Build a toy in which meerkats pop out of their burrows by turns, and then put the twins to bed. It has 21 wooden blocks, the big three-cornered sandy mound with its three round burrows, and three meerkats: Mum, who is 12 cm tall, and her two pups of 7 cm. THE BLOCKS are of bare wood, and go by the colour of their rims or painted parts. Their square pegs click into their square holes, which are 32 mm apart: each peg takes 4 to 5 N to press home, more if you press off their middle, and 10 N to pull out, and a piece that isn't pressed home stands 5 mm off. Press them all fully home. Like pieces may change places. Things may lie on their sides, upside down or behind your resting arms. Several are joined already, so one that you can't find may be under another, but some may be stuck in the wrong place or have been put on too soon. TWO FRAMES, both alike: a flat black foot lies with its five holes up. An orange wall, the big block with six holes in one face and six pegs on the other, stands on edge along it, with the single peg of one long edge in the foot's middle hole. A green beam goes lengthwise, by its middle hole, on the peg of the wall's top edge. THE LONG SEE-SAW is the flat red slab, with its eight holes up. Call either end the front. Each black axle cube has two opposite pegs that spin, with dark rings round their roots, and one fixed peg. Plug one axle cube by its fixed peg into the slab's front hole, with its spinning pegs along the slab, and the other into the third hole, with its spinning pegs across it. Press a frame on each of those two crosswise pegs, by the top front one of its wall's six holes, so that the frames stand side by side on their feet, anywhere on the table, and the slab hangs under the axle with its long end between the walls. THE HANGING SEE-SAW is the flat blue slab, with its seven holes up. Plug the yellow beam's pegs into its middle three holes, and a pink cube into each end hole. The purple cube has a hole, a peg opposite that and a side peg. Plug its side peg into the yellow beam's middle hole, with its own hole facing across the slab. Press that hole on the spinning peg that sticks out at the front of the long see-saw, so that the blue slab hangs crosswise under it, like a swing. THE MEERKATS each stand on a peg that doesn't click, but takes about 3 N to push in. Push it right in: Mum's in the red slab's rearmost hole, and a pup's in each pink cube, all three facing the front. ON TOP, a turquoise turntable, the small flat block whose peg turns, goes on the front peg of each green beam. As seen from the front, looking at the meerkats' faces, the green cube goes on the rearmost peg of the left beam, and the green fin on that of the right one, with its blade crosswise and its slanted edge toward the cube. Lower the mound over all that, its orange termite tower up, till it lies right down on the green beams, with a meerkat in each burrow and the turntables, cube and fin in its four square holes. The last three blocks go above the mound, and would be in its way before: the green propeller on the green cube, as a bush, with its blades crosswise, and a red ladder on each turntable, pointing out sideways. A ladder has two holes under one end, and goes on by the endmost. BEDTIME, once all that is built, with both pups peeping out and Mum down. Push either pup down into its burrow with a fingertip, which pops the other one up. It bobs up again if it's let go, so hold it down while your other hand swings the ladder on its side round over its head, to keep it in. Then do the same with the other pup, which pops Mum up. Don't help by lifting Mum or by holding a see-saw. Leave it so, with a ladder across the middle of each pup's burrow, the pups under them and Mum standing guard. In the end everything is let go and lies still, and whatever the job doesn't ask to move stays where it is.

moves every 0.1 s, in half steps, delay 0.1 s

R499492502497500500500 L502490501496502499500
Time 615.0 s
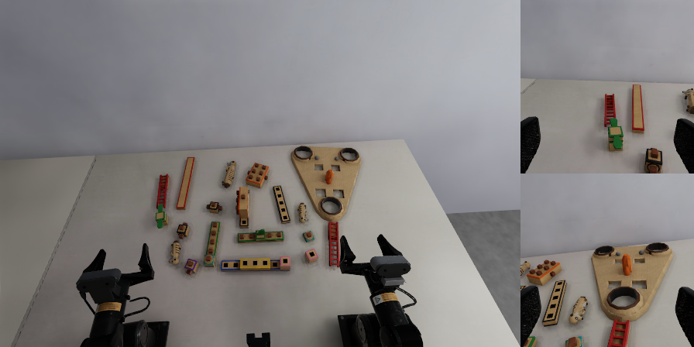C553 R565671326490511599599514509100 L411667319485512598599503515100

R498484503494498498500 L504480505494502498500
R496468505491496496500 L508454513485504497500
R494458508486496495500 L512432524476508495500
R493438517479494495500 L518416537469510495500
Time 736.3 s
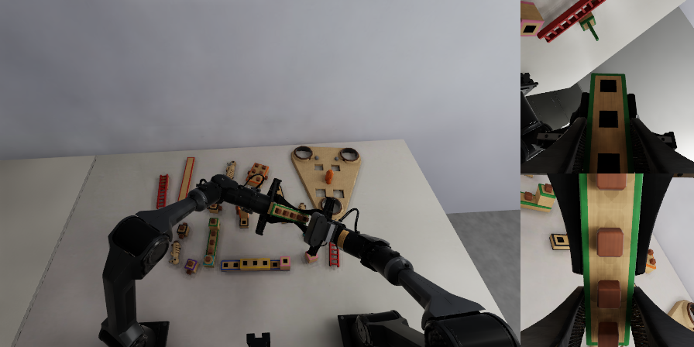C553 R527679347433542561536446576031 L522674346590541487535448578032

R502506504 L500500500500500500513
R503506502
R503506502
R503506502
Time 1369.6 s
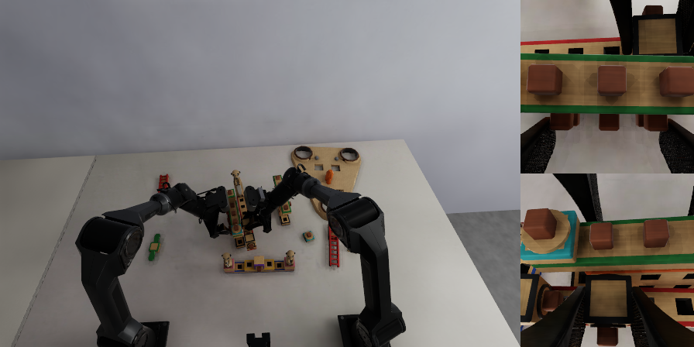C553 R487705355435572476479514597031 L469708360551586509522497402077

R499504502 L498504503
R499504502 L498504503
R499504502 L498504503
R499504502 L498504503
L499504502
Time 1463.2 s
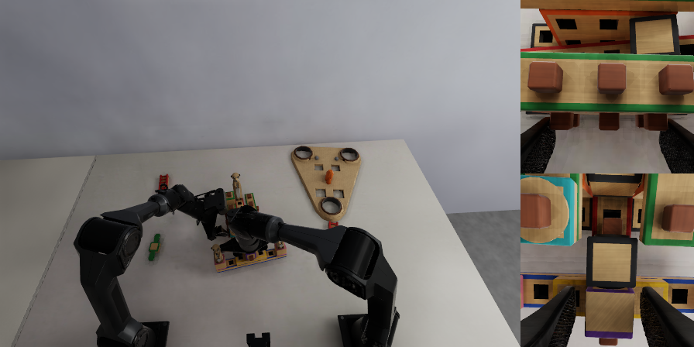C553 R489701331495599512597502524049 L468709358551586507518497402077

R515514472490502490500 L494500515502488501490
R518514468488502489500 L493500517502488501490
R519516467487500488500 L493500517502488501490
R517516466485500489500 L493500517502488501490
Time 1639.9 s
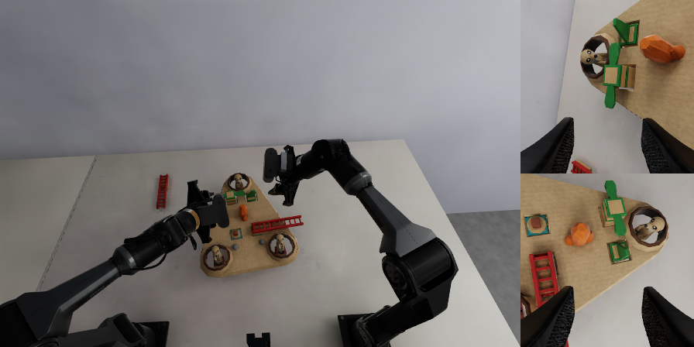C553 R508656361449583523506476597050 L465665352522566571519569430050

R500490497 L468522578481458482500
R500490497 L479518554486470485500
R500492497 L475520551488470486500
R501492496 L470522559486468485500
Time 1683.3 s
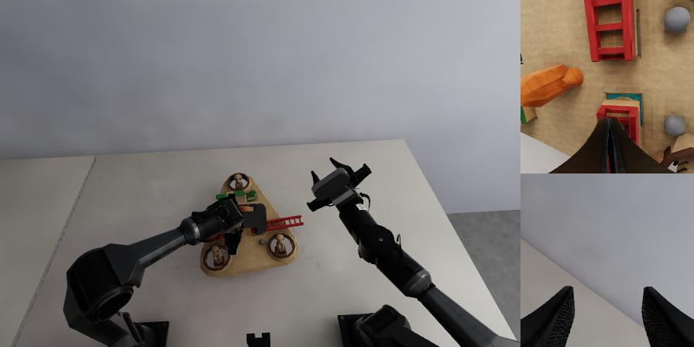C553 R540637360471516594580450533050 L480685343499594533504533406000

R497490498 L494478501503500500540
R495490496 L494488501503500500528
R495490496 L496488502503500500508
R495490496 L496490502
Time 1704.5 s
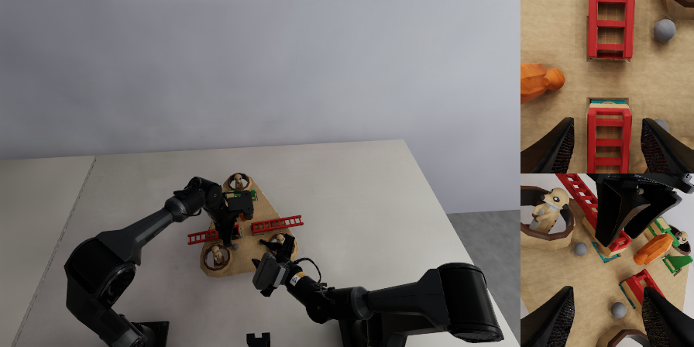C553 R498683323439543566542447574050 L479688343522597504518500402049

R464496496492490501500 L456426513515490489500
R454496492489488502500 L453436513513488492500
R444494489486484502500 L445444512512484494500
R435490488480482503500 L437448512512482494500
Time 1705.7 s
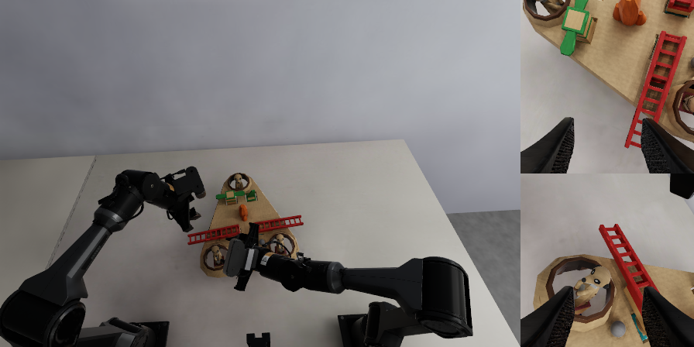C553 R476678322425553540522462590050 L452664348526592529544516412049

R455484507481476492500 L423458491514478501500
R469488502487482493500 L443466494512484501500
R481490509488482489500 L444468489512482501500
R488492516486482485500 L436466483512480501500
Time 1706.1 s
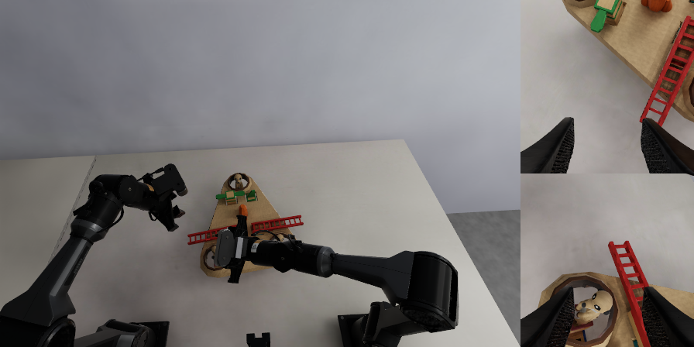C553 R470676323423557530512467594050 L442659347523590537553521418049

R489490522483480483500 L428462480514476501500
R505492533480478476500 L429462479513476502500
R520494544481478469500 L433466477513476502500
R544498552481482464500 L456478483509484501500
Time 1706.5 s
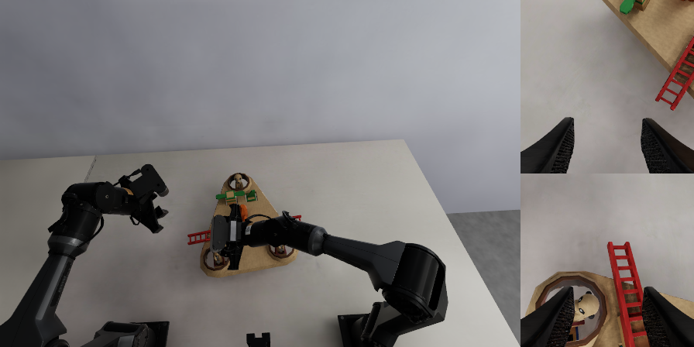C553 R469674329428567516497474597050 L431653344517587546563526427049

R559500552482486463500 L477488491506492502500
R554504539485492470500 L491494496
R551504529486496475500 L497494498
R545504523486498478500 L498494499
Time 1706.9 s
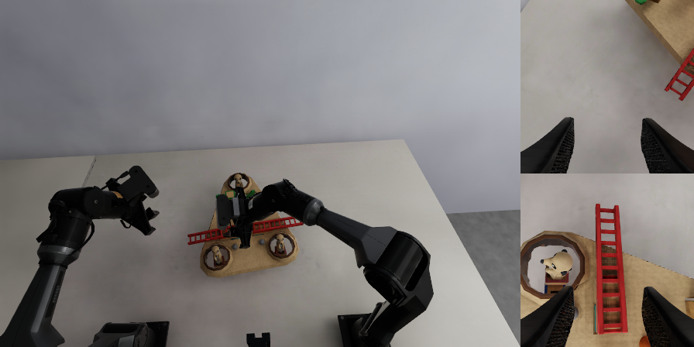C553 R476674338440580506486482597050 L427652342514586549566528431049

R542502520490498480500 L498494499
R534502517490500483500 L498492499
R529500514491500486500 L498494499
R520498507491500491500 L498494499
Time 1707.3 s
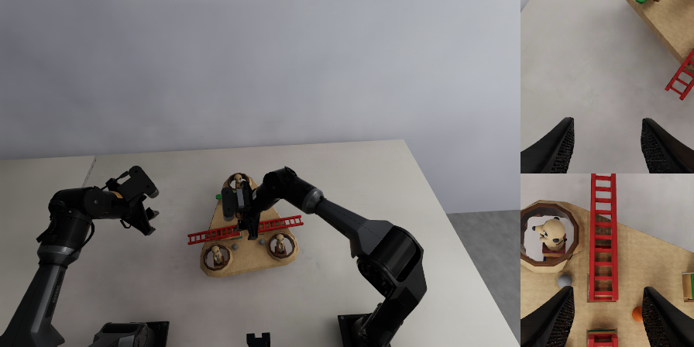C553 R482674342449586503484488598050 L426652342514586549566528431049

R512504501492500494500 L498492499
R504510498492500494500 L498492499
R502514497493500493500 L498492499
R501514496493502493500 L498492499
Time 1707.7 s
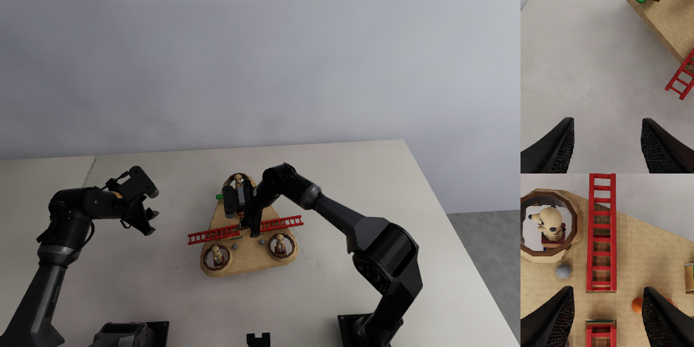C553 R484675343452588501483490598050 L426652342514586549566528431049

R499512494492502494500 L498492499
R499508494494500495500 L498494499
R499502492494500498500 L499496502
R499498492
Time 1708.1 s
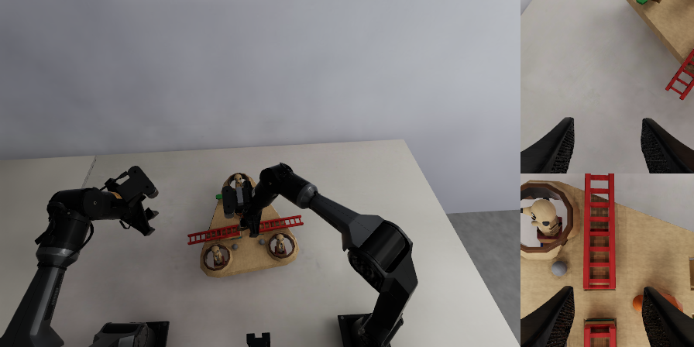C553 R484678344455589499484493598050 L426651342513586549567529431049

R499496492
R500496490
R500496490
R499496492
R499496492
R499496492
R499496492
R499494492
R499496492
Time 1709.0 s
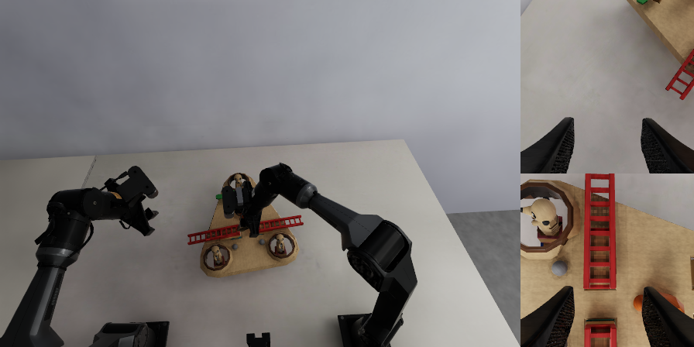C553 R484678344455589499484493599050 L426651342513586549567529431049

R499496494
R499498494
R499498494
R499498494
R499498494
R499498494
R499498494
R500498497
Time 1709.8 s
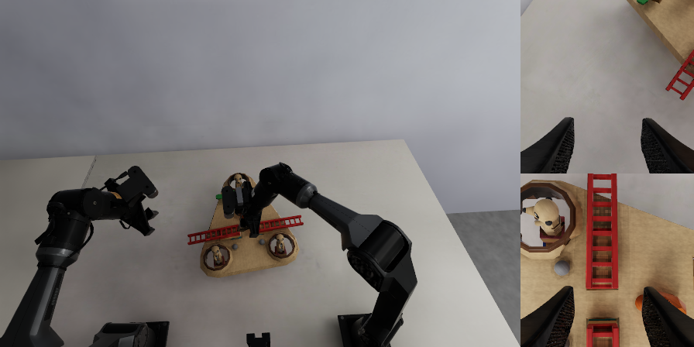C553 R484678344456590498484494599050 L426651342513586550567529431049

hold
hold
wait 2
R496506499500498497500
R492514497498498496500
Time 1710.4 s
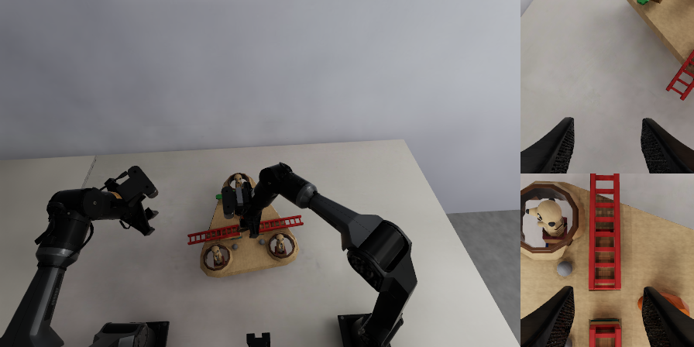C553 R484678343456590497484495599050 L426651342513586550567529431049

R486526495495498494500
R485536494494498491500
R489528495496500492500
R491526499
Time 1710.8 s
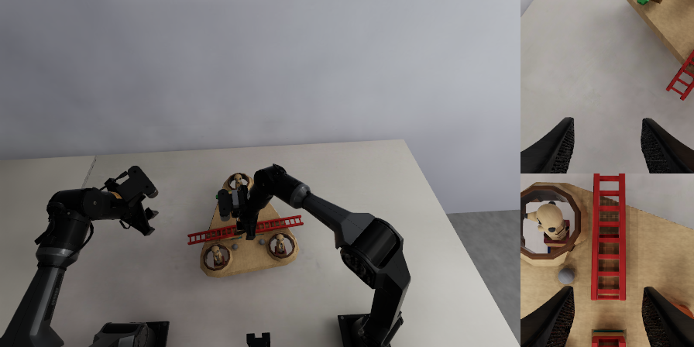C553 R482682342458590494483498599050 L426651342513586550567529431049

R492524501
R490526503
R492520504
R494520505
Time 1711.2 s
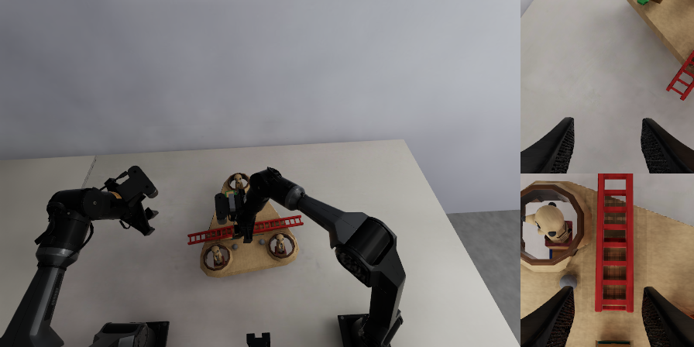C553 R480684341459591493483500599050 L426651342513586550567529431049

R495522506
R494522505
R494524505
R492522504
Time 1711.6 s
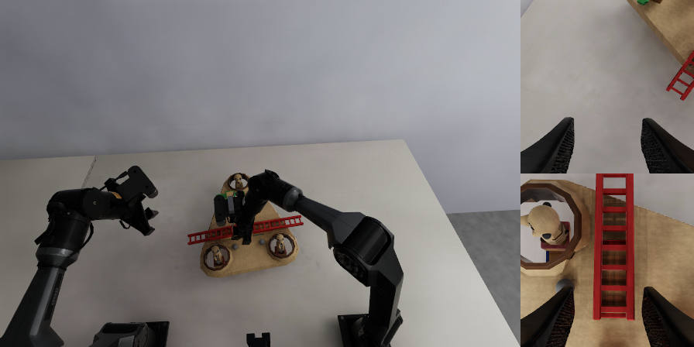C553 R479687341460591493483500599050 L426651342513586550567529431049

R494516505
R496512505
R498508506
R498508506
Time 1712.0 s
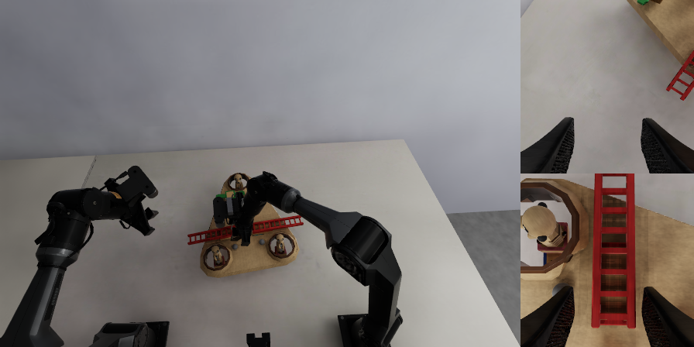C553 R479689341460591493483500599050 L426651342513586550567529431049

R498508506
R498506506
R499506504
R498506506
R498506506
R499506504
R498506506
R498506506
R499506504
R499506504504500501460
R498506506504500501460
R498504506504500501465
R500506503503500500471
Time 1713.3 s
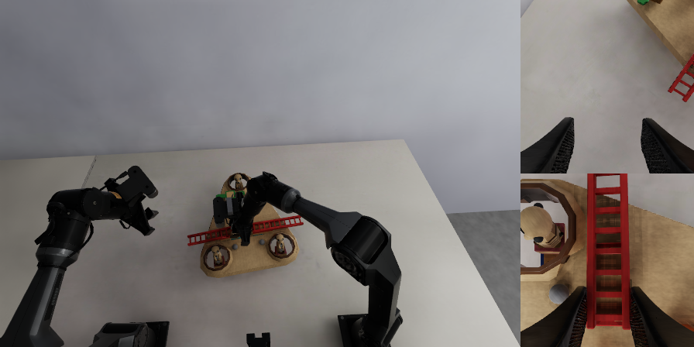C553 R478689341459591494484500599031 L426651342513586550567529431049

R500506503503500500471
R500506503503500500471
R500506503
R500506503
R500506503
R500504503
R500504503
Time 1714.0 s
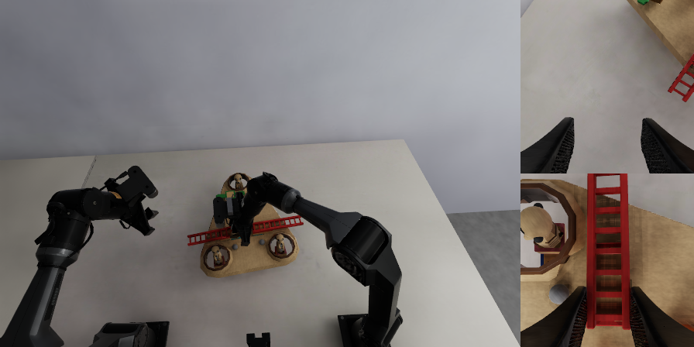C553 R478689341459591494484499599031 L426651342513586550567529431049

R500504503
R500504503
R500504503
R499504502
R500504503
R500504503
R500504503
R500504503
R500504503499500502490 L509518491497502508500
R500504503496502505490 L517536483494506515500
R500504503495502506490 L526558474492512524500
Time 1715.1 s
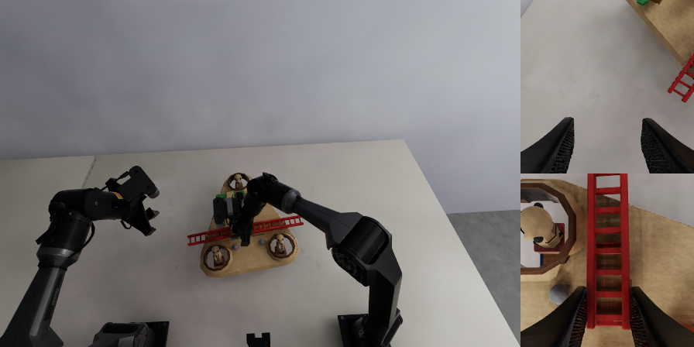C553 R478689341459591494484499599031 L427652342512586549566530431049

R502502501494502508490 L529568467494516533500
R502502501494504508490 L531566468500520537500
R500502500494504508490 L529560469506522539500
R500502500495504506490 L530548475513524537500
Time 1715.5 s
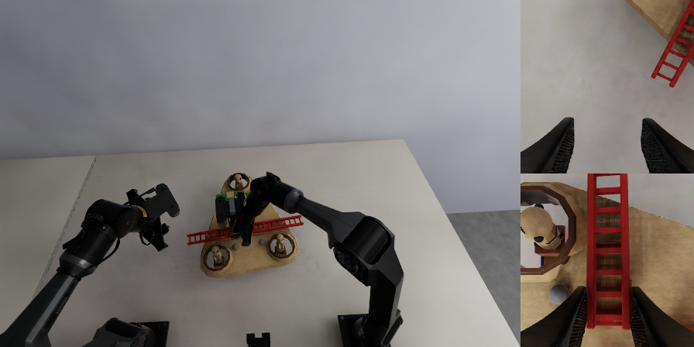C553 R479689341456589493485500599031 L433663337501589546551539424049

L532540479517526532500
L534532483520530527500
L536528484521532525500
L539524484524534522500
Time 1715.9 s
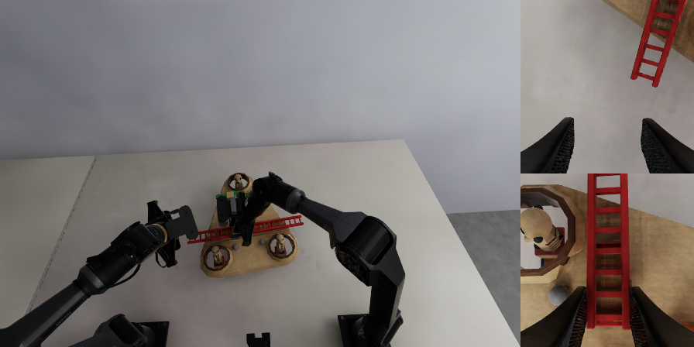C553 R479689341454589493486500599031 L439669333494584554530554421049

L542520483526534519500
L546516481527536514500
L548514481525538513500
L551512477523538509500
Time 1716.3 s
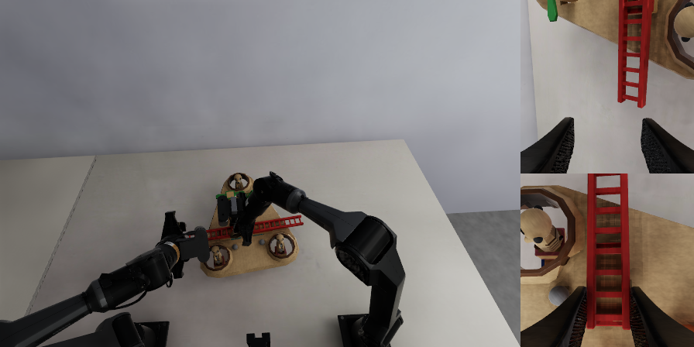C553 R479689341453588493486501599031 L447672331498575566507566425049

L553512474523540506500
L552512469522540504500
L548512468520538502500
L532508476515526503500
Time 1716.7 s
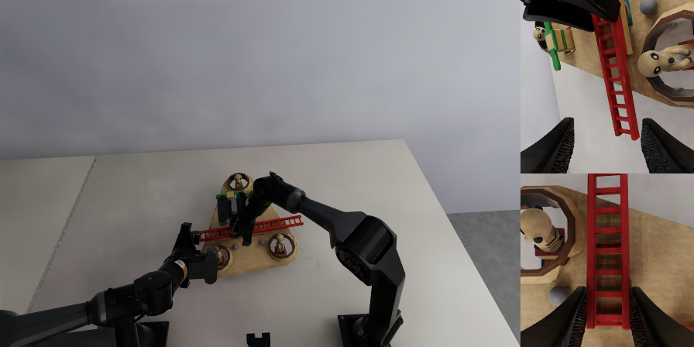C553 R479689341453588493486501599031 L457674326513566574489575435049

L525506479512522501500
L521506481509520501500
L518508481509520501500
L516506482509518501500
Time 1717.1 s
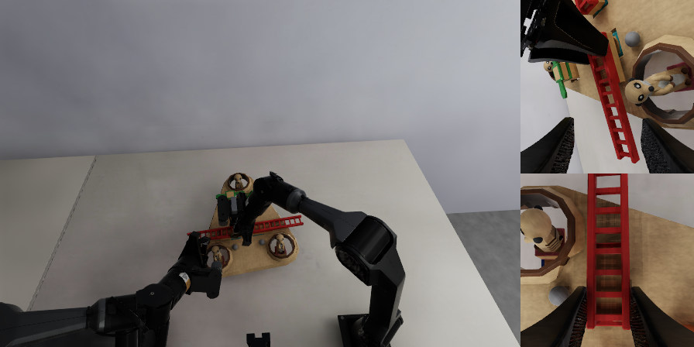C553 R479689341453588493486501599031 L462675323523562575480579442049

L509504487506512502500
L507504490504510501500
L504506491504510501500
L505506489506510502500
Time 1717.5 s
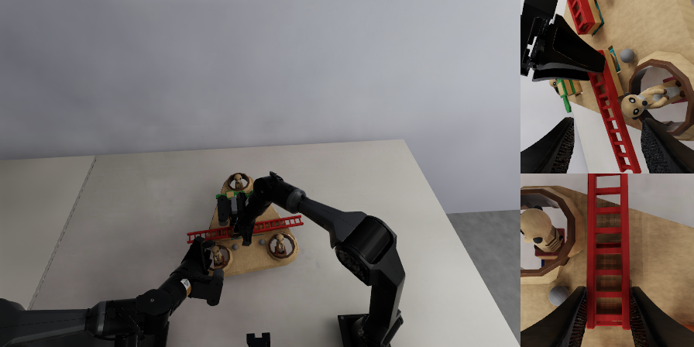C553 R479689341453588493486501599031 L465676320529560575476580446049

L507506487506510502500
L505506489504508501500
L499506494503506502500
L497504498
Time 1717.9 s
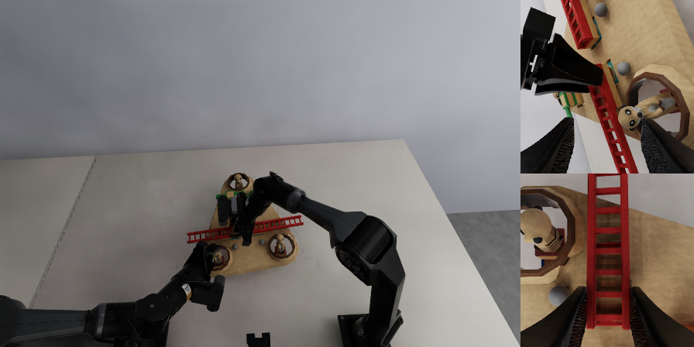C553 R479689341453588493486501599031 L468676318534558574473581448049

L493504500
L493502500
L493502500
L493504500
L493504500
L493502500
L493504500
L492504501
L492502501
L492504501
L492504501
R507510497497498498490 L492502501
R514520498492496494490 L492502501
R522534494493494490490 L492502501
R529546491493492485490 L493504503
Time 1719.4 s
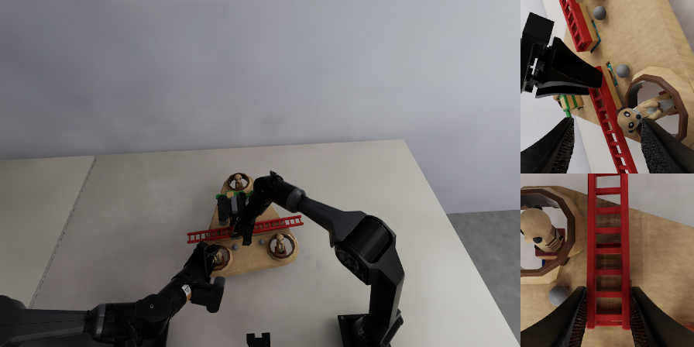C553 R479690341453588491486502599031 L468676318535558574473582449050

R530548489494492484490 L492504501
R533552489493494483490 L494502501
R530550492494496484490 L494502501
R530548492493494485490 L494502501
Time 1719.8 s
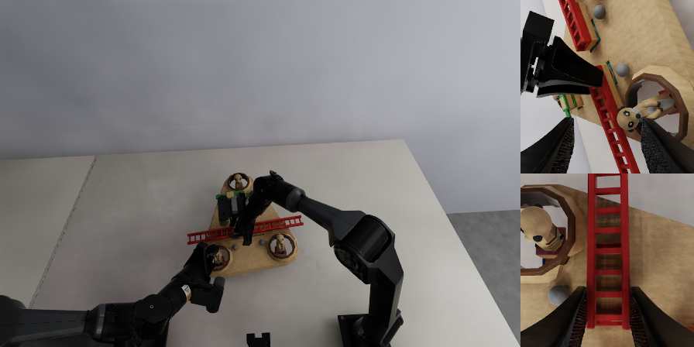C553 R479690341453588491485502599031 L468676318535558574473581449050

R515524496495498494490 L494502501
R499500502498502503490 L494502501
L494502501
R503506502 L494502501
R504506498 L496500502
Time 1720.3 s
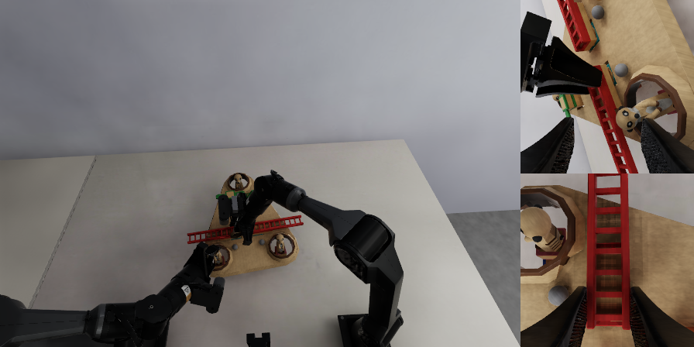C553 R479690342453588490485503599031 L467677318535558574472581449050

R504508498 L496500502
R504506498 L496500502
R504506498 L496498502
R504506498 L496498502
R504506498
R504506498
R504506498
R504506498
R504506498
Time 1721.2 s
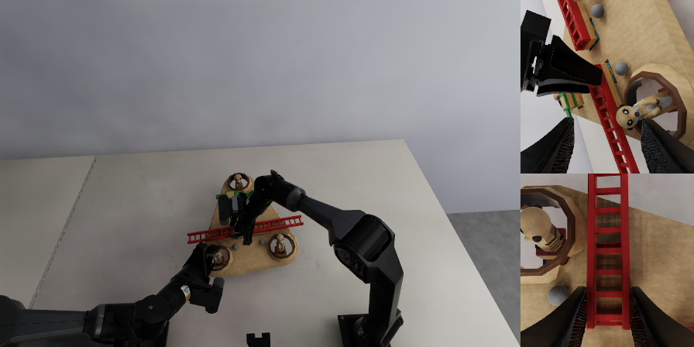C553 R479690342453588490485503599031 L467677318535558574471582450050

R504506498
R503506500
R510510497498498496490
R516518494496498492490
R526534491495496487490
R535552488494494481490
R538556488492494480490
